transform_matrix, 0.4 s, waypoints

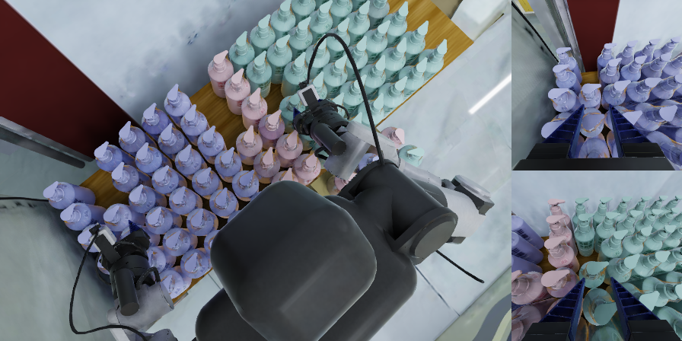R 288 -365 239, 69 -24 -68, -24 -97 10, 50. L 372 230 259, 76 -12 -64, -16 -99 0, 50. Camera 119 -17 1230, 12 -12 -99, -69 -72 0
right matrix: 0.686 -0.238 0.688 0.288 -0.094 -0.966 -0.241 -0.365 0.722 0.100 -0.685 0.239; gripper: 0.050
left matrix: 0.635 -0.161 0.755 0.372 -0.102 -0.987 -0.125 0.230 0.765 0.003 -0.644 0.259; gripper: 0.050

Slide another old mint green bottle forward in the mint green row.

right matrix: 0.719 -0.051 0.693 0.432 -0.037 -0.999 -0.035 -0.371 0.694 -0.001 -0.720 0.235; gripper: 0.056
left matrix: 0.636 -0.161 0.755 0.372 -0.101 -0.987 -0.125 0.230 0.765 0.003 -0.644 0.259
